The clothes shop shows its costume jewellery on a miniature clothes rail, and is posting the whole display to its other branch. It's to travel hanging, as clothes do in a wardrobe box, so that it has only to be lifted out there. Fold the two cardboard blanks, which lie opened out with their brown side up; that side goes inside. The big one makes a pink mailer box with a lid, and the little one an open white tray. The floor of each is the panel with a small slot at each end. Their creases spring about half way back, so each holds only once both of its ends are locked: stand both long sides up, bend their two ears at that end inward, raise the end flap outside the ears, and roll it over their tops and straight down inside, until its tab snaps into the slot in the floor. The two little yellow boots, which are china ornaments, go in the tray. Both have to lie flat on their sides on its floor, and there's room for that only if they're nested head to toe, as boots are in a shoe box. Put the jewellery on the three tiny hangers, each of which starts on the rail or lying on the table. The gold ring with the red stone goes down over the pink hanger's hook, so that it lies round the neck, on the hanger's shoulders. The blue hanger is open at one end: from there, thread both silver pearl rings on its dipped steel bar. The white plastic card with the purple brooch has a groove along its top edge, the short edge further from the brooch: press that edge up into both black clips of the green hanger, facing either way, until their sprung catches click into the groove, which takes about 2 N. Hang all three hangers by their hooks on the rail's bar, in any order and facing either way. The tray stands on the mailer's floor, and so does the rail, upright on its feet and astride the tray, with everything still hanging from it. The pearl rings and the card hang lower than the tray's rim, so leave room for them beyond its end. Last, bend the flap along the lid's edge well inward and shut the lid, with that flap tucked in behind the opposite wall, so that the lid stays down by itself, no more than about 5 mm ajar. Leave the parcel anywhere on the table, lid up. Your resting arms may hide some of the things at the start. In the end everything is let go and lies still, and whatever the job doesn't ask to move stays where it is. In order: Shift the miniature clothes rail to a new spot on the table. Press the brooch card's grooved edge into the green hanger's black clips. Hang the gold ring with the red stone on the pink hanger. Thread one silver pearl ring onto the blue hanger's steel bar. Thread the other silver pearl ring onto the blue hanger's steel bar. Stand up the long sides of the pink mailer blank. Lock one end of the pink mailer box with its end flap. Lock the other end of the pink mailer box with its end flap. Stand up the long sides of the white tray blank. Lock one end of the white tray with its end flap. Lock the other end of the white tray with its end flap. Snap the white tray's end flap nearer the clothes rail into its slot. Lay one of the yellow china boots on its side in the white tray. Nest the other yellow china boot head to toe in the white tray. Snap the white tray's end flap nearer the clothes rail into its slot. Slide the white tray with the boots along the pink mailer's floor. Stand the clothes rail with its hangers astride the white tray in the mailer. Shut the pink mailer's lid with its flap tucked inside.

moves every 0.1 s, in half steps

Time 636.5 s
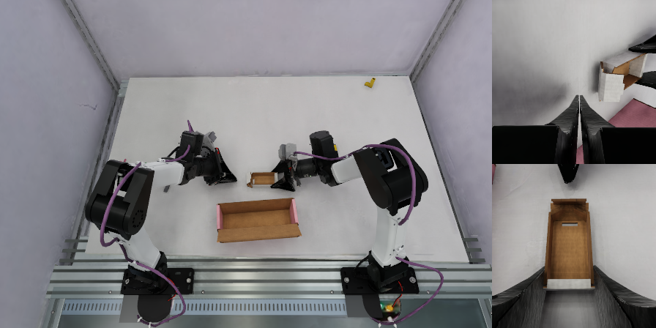C560 R511735368405530499500501600044 L484734371564568537573431501000

L516504500499500497500
L522508499499500495500
L528512496497500494500
L526510495497500489514
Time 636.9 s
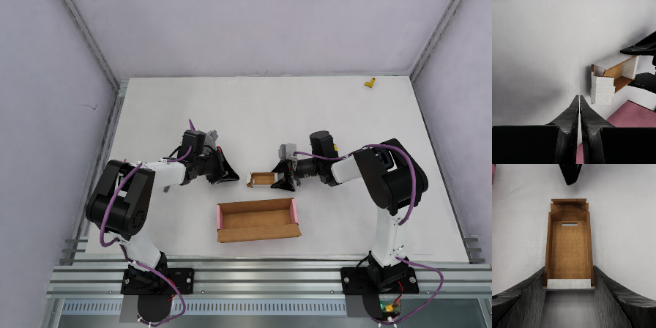C560 R511735368405530499500501600044 L487732372565566538571430500000

L523510493495500485508
L519512491493500480513
L519516488493502477500
L515524483491502481508
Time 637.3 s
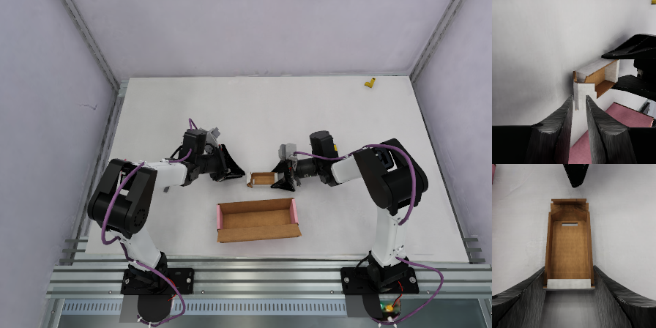C560 R511735368405530499500501600044 L490729373571558539564423498013

L514528480490502485500
L512526479490500489506
L511524481492500490500
L512528479491500495500
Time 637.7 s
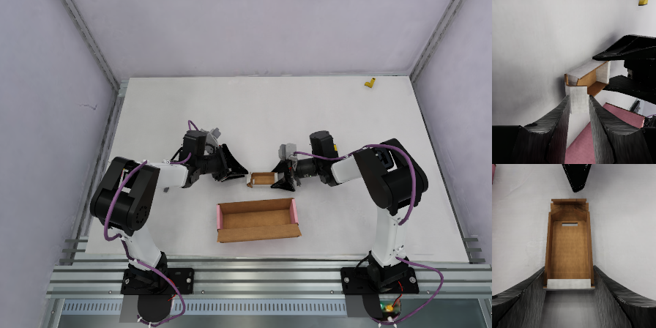C560 R511735368405530499500501600044 L492729373574554539559420498019

L512532479490500497500
L515534479488502500500
L514536476487502502500
L508536479489500503500
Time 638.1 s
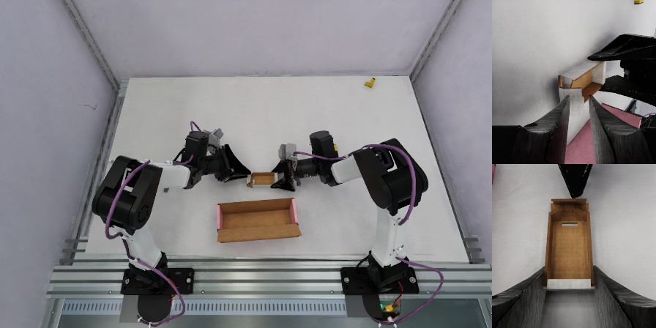C560 R511735368405530499500501600044 L494728373576552539557418498019

L504532481491500504500
L500532484491500504500
L500534484491500504500
L500534484491500504500
L500534484491500504500
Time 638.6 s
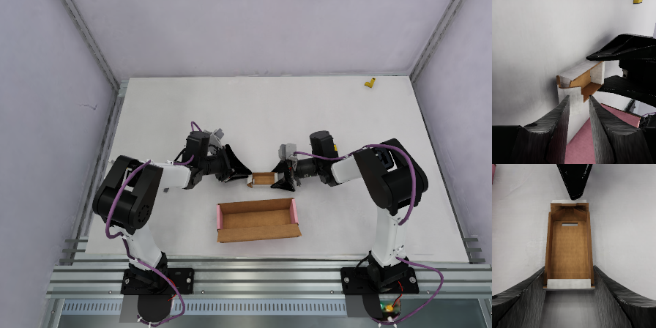C560 R511735368405530499500501600044 L495729373576552538557418498019

L497532485491500504500
L496530484493500505500
L495524485493498505500
L495524485493500505500
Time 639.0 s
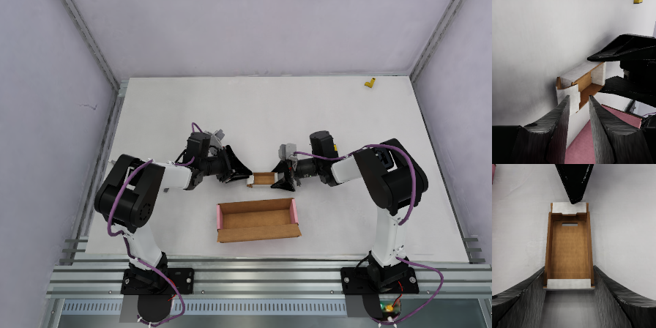C560 R511735368405530499500501600044 L495729373577551539556417498019

L495524485493500505500
L495522485493500505500
L495522485493500505500
L495522485492500507500
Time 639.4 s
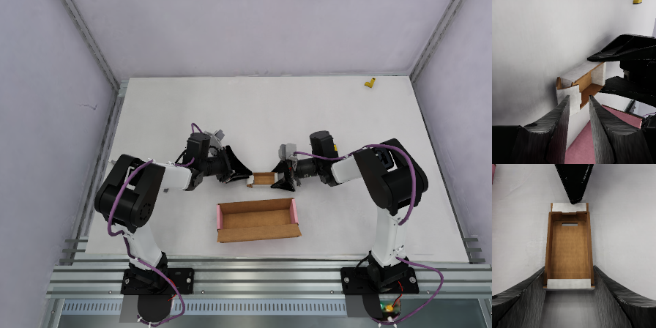C560 R511735368405530499500501600044 L495729373577551539556417498019

L495522485490500506500
L495522485490500506500
L495522485490500506500
L495522485490500506500
L495522485490500506500
L495522485490500506500
L492504486490500506500
L492488486492500507500
L480490486492500507500
L472490488493500505500
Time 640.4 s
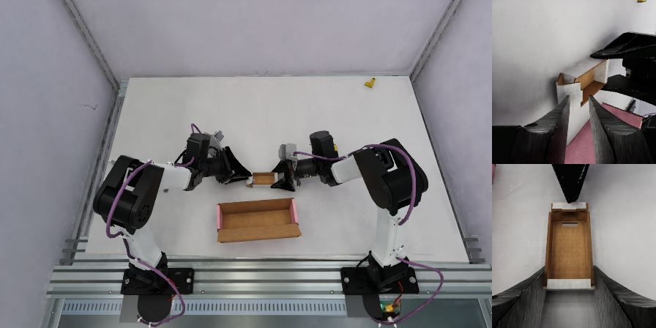C560 R511735368405530499500501600044 L495730371575554538558418501019

L472490493
L474492497
L477490500
L483482506506504497500
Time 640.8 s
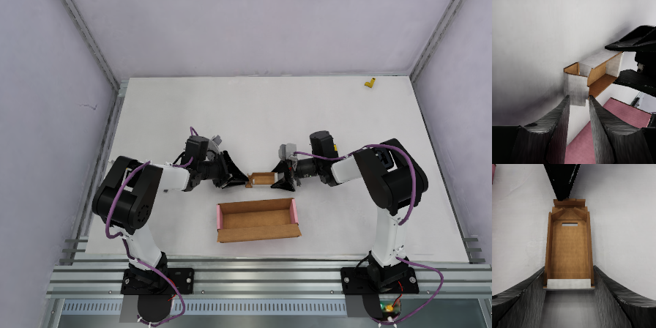C560 R511735368405530499500501600044 L492733369574558535560420505019

L488482512509504496500
L491488511509502496500
L493494512509502496500
L493492512509502496500
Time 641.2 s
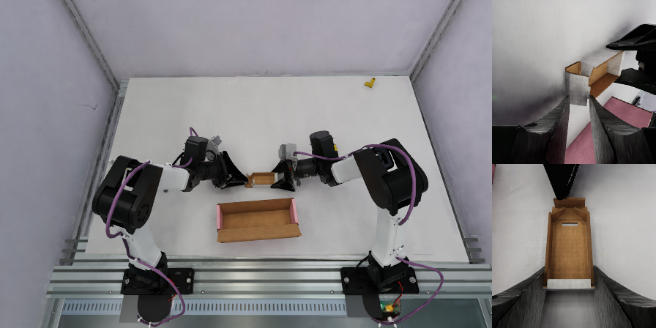C560 R511735368405530499500501600044 L492733369574557535560420504019

L493490512507502495500
L492488514508500498500
L492488514508500498500
L492488514508500498500
L490488513508500498500
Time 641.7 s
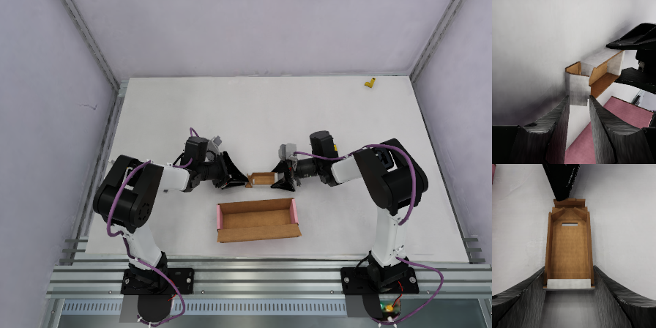C560 R511735368405530499500501600044 L492734369575557534559419504020

L492488514508500498500
L492490514508500498500
L495490513507498500500
L497490512507498500500
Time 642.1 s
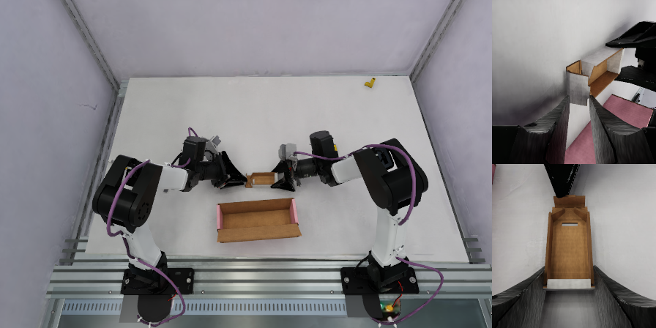C560 R511735368405530499500501600044 L491733369576556534558419502020

L499492513
L500492512
L498492511
L502494504
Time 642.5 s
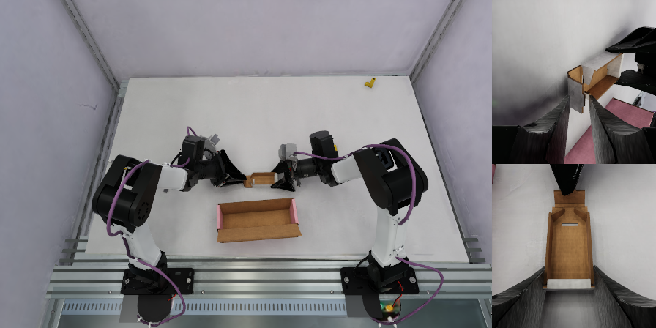C560 R511735368405530499500501600044 L490733370575555537559419501020

L505494499
L505494499
L504494498
L504494498
L504494498
L504494498
L504494498
L504494498
L504494498
L495490497
L485486498
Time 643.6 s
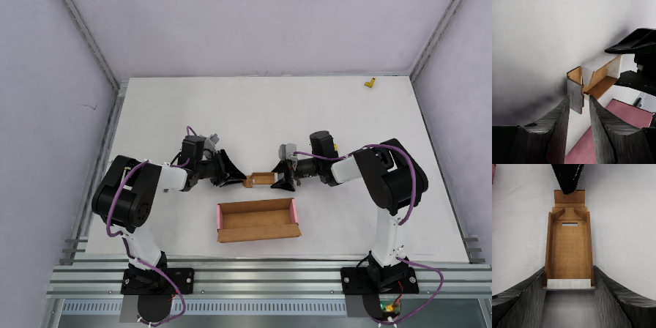C560 R511735368405530499500501600045 L490732371575555537559419501020

L478484499
L470486496
L466490494
L469492493
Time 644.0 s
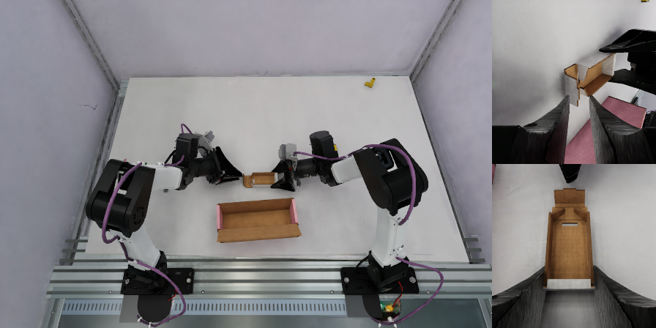C560 R511735368405530499500501600045 L487729371575554539558419500020

L476496490495504501500
L486506492495504501500
L495514493
L500514496
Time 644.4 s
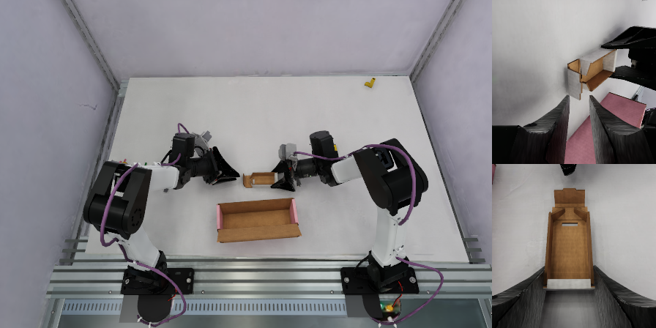C560 R511735368405530499500501600045 L485729371575554538558419501020

L502518497
L504524498
L505526496
L504524498
L502520497
L502518497
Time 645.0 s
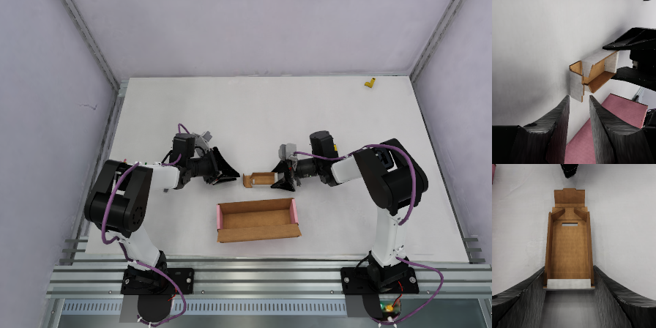C560 R511735368405530499500501600045 L485730371575554538558419501020

L502518497
L502518497
L500518496
L500510496
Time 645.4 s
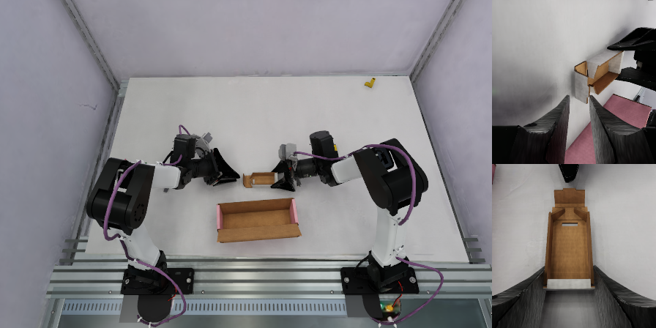C560 R511735368405530499500501600045 L485731371575555537558419502020

L501504498
hold
hold
L499504497500500504495
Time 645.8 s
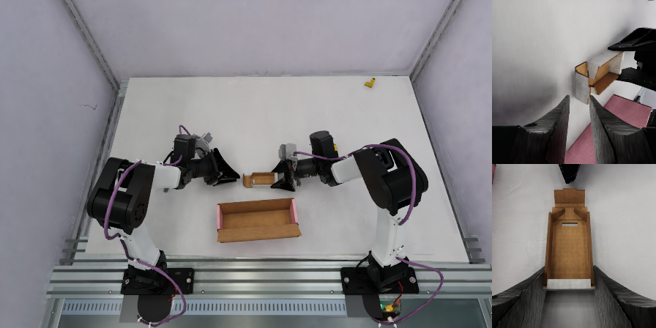C560 R511735368405530499500501600045 L485732371575555537558419502020

L498508496500500512495
L498512496500500516490
L495516497500500521493
L493514500499498522486
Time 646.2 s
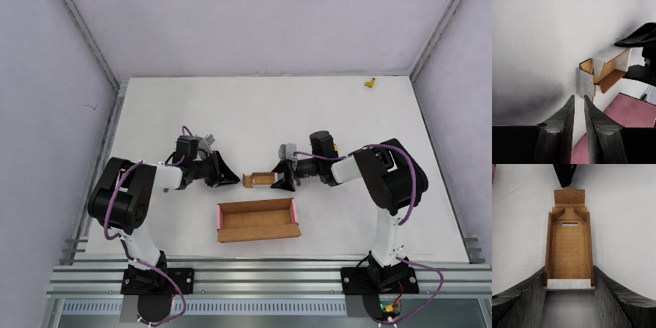C560 R511735368405530499500501600045 L486734369573558535562422501006

L489510507500496523491
L497504512501496519500
L505498515504496514500
L512496516504496509500
